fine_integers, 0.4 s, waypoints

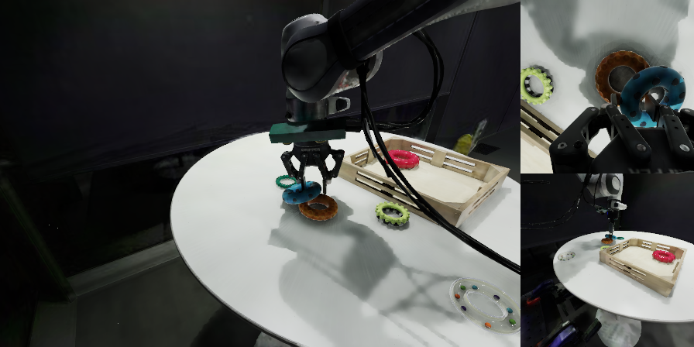R 659 189 42, -16 -4 -99, 76 63 -14, 46. Camera 292 542 365, 76 -43 -49, -51 -86 -4
65944,18908,4234,-12819,-27249,1505,4582

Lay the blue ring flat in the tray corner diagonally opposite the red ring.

65733,18850,4317,-12731,-27334,1469,4634
